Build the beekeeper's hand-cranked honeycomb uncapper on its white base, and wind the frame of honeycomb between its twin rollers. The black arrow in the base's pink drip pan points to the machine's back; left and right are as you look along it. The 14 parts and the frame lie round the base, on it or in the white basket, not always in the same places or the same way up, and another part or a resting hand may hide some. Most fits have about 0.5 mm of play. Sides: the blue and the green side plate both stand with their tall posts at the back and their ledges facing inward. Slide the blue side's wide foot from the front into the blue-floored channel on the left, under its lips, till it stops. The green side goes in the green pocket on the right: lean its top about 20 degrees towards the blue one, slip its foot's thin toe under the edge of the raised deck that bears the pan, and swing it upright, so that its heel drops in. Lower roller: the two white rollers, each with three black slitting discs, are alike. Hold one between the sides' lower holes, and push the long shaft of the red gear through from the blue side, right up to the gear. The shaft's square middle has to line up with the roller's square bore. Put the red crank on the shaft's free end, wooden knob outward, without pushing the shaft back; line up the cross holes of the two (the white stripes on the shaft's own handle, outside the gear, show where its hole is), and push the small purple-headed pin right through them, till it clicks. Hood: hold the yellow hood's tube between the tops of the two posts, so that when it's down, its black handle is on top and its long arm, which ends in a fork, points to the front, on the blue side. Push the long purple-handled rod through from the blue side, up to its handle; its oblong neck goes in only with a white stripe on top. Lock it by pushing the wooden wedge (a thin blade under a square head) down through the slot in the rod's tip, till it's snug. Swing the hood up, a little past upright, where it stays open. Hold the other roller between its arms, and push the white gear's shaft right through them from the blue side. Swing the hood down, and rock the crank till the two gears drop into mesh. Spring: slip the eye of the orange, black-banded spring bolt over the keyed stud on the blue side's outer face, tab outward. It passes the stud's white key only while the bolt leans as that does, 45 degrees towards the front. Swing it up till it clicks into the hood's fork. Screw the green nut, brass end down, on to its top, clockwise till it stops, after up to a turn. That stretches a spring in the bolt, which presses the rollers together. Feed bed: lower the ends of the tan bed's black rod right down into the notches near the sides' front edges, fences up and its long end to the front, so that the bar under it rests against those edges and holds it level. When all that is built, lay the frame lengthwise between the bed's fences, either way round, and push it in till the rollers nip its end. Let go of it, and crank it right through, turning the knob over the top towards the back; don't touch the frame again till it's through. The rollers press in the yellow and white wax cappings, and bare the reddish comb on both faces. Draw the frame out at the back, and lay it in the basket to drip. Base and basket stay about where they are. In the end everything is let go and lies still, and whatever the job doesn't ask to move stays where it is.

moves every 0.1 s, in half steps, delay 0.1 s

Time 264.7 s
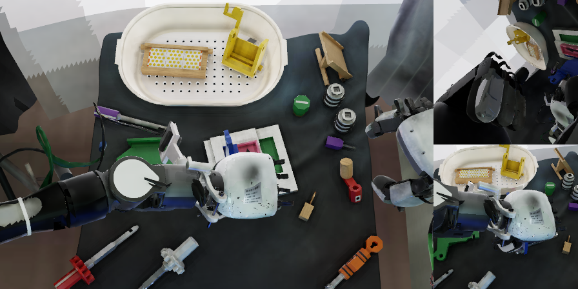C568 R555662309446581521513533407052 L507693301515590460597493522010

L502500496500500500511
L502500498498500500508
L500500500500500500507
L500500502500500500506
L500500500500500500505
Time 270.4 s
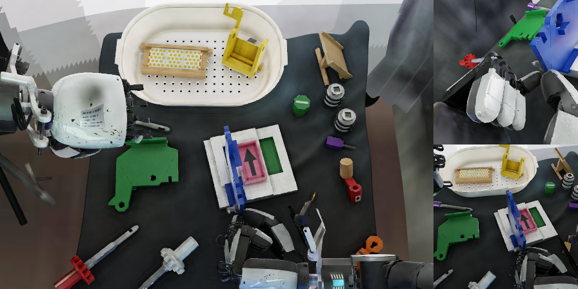C568 R507701298466546582593507535001 L459662316516590460597493523020

hold
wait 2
R499500506
R497500512
R498500514
R496500517
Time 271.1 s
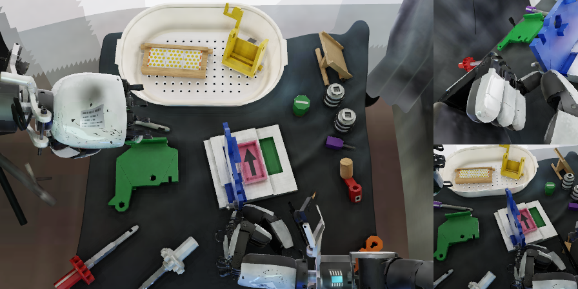C568 R507701299466546582593507535001 L459662316516590460597493523020

R496500515
R496500515
R496500515
R496500515
R495500513
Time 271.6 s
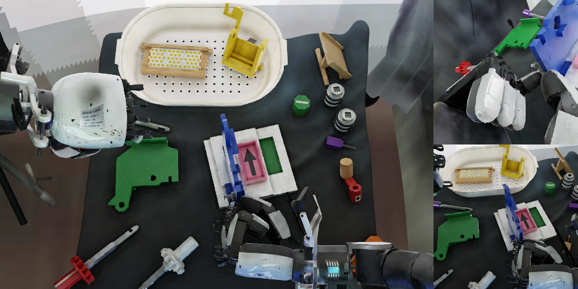C568 R506701303466546582594507534001 L459662316516590460597493523020

R495500513
R496502515
R496502515
R497500512
R497500508
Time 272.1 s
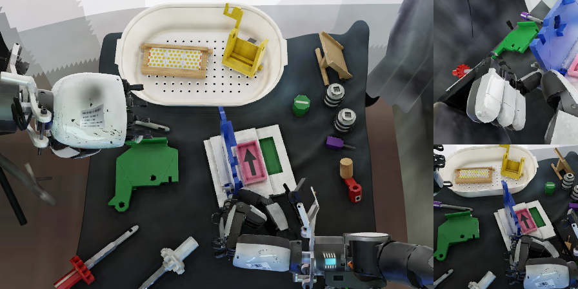C568 R505701306466546582594507534001 L459662316516590460597493523020

R499502506
hold
hold
hold
hold
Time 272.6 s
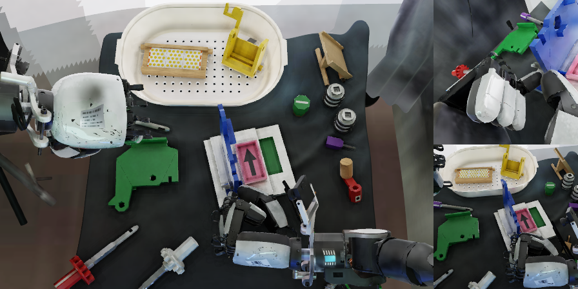C568 R505701307466546582593507535001 L459662316516590460597493523020

R500500500
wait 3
R519490486 L497530494502506504521
R537480472 L495560487507510505521
R550474462 L490578477507510507516
R537484474 L492552481500504504510
R543474491 L488552481501504506507
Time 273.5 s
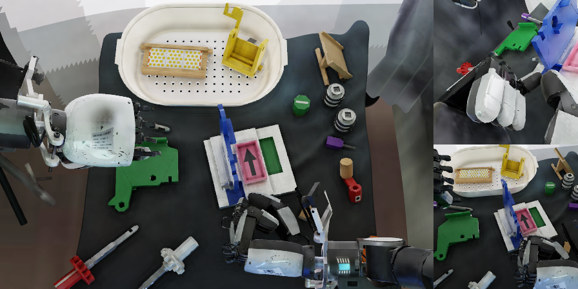C568 R511698302466546582594507534001 L459673313510593464599495514035

R553460504 L491562487507508505506
R565448509 L488580479505510508505
R547464507 L492554481500504504505
R547464507 L492554481500504504505
R553460504 L491562487507508505505
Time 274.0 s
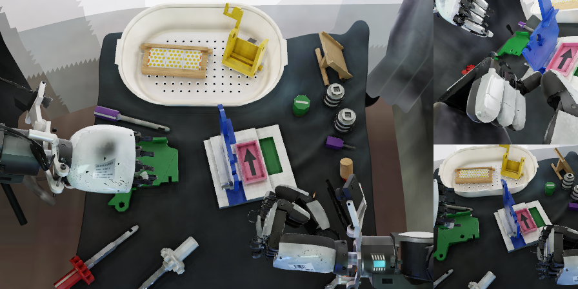C568 R521690304467547582594508534001 L457685312506596473600496507036

R565448509 L484580482505508508505
R547464507 L490554485500504504500
R547466507 L493526489
R553462506 L498504498
R566450511
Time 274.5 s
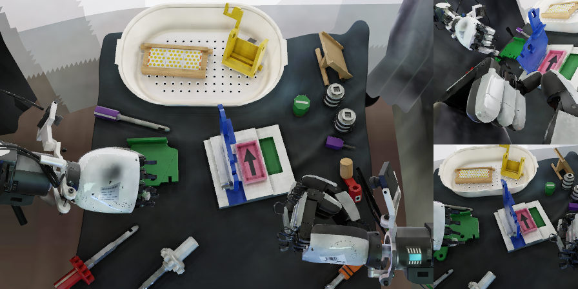C568 R532681305465547581593509535001 L456695309501597474600499502037

R551464511 L496500502
R551464509
R555460504
R559452506
R547464507
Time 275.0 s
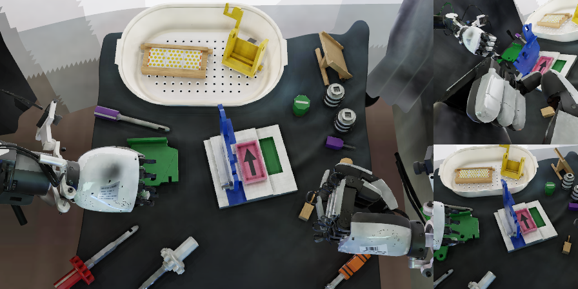C568 R544672308466546582594509534001 L456695309501597474600499502037

R539472504
R532476501
R532476503
R528478503
R524482499
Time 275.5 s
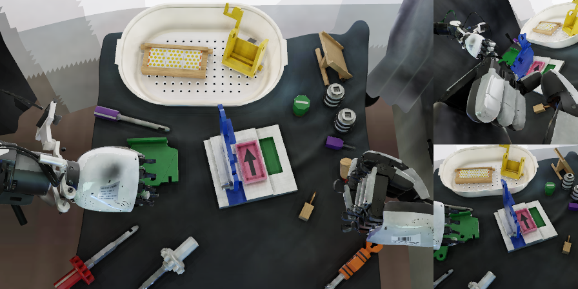C568 R551666309466546582594508534001 L456695309501597475600499503037

R520486498
R518488498
R516488498
R516488498
R516488498
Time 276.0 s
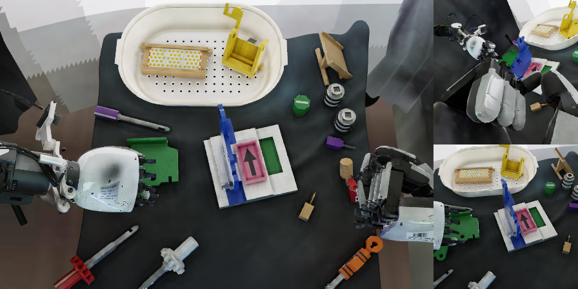C568 R554664310466546582594508534001 L456695309501597475600499503037

R510492499
R506496497
R504498496
R502498496
R502498496
R502498496
hold
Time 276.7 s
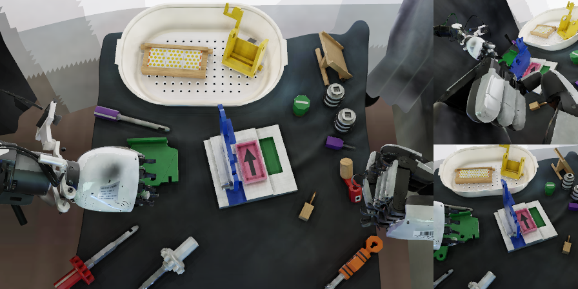C568 R555663310466546582594508534001 L456695309501597474600499503037

hold
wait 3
L500514500
L500526498
L502530496
L504526496
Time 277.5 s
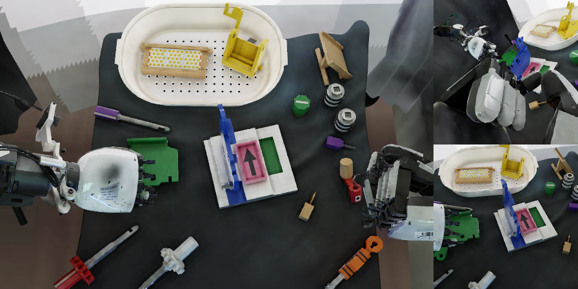C568 R555663310466546582594507534001 L455698310501597475600500503037

L502522498
L502520498
L502518498
L502518498
L502516498
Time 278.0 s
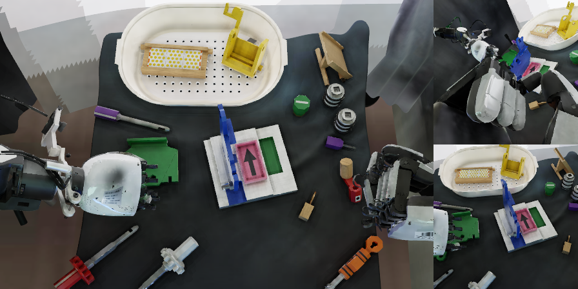C568 R555663310466546582594507534001 L455702310501597475600500503037

L502512498
L502506498
hold
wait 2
L504506496
L505510491
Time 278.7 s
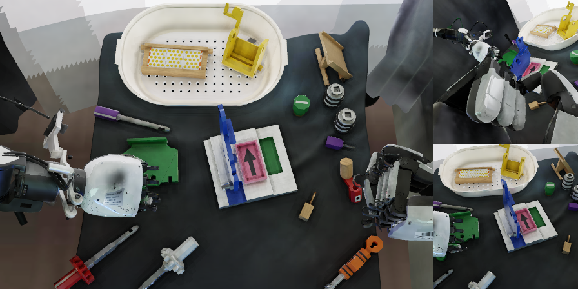C568 R555663310466546582594507534001 L455704309501597475600500503037

L505508491
L502510498
L498512502
L498510502
hold
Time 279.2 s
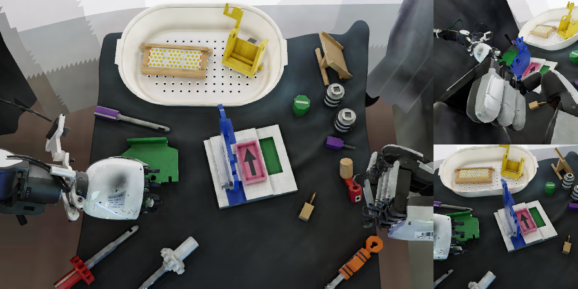C568 R555663310466546582594507534001 L455706309501597475600500503037

hold
hold
hold
L500500500
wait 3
L500500500500500500461
L500500500500500500461
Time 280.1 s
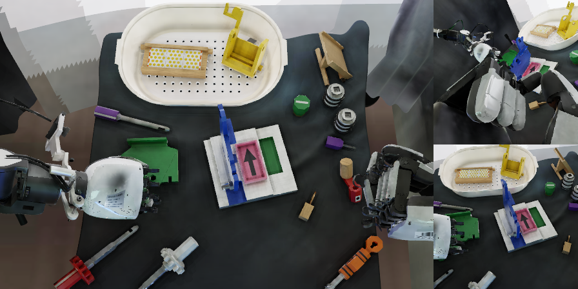C568 R555663310466546582594507534001 L455706309501597474600499503032

L502498500500500498476
L500498500500500500479
L500498500500500500479
L500498500500500500479
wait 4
L500482498
L500464498
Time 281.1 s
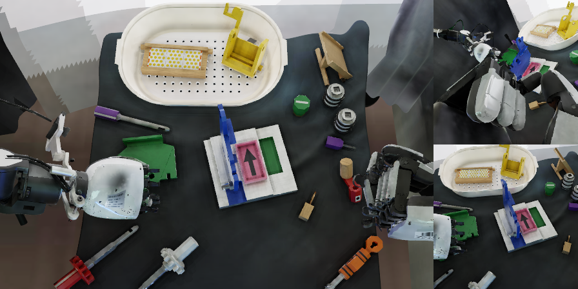C568 R555663310466546582594507534001 L455706309501596474600500503025

L502452498
L501446506
L499464506
L500482504
L500494502
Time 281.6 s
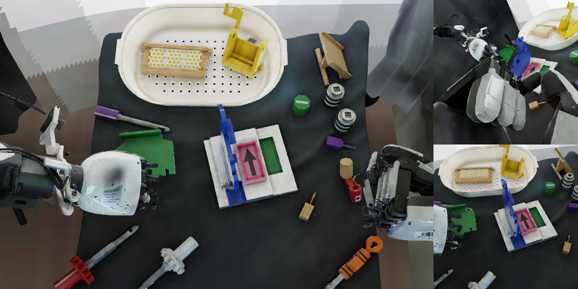C568 R555663310466546582594507534001 L455698309500596474600500503025

L502496502
L502496502
L504496502
L502496502
hold
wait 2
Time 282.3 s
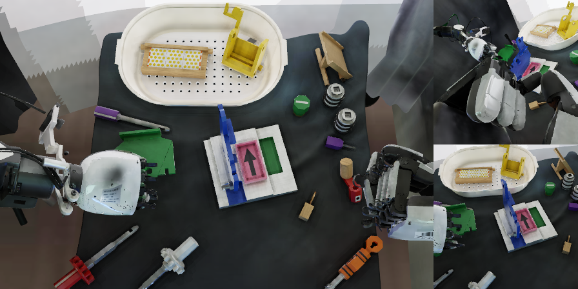C568 R555663310466546582594507534001 L456698309501597474600500503025

hold
R494498499507494493525 L494470499494502503490
R485494496515488490525 L488442497490504505490
R481490496521486490521 L483422506492506505490
R483492496521486490513 L497420508492506505490
R483496496519488488509 L515422506490506505490
R485494496517488488507 L527426505490508505490
